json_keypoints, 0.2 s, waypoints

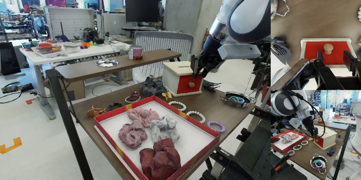R 582 -137 112, 32 -11 -94, 33 94 0, 43. Camera 278 428 336, 69 -55 -46, -61 -79 4
{"arm": {"points": [544.1, -123.6, 225.5, 571.8, -166.8, 112.6, 592.3, -107.8, 112.3]}}

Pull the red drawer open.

{"arm": {"points": [554.4, -126.3, 198.9, 582.1, -169.6, 86.1, 602.8, -110.8, 85.8]}}
